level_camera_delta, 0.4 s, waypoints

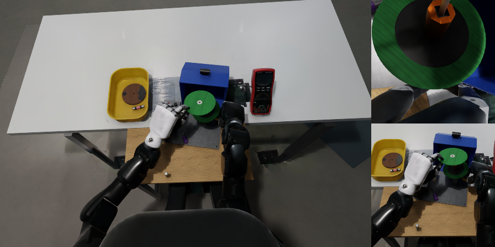R 94 798 380, -29 92 24, 22 -18 96, 0, tips -6 97 165, -6 127 173, -16 96 119, -34 97 119, -51 98 109. L -16 654 342, 76 18 63, 1 -96 26, 2, tips -13 103 167, -14 135 174, 1 103 122, 22 107 121, 38 109 117. Camera 853, -4 91 40, 100 5 0

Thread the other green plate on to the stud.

R499504499498500500500t500500500i500499500 L506508511503501503498t500500500i500500500
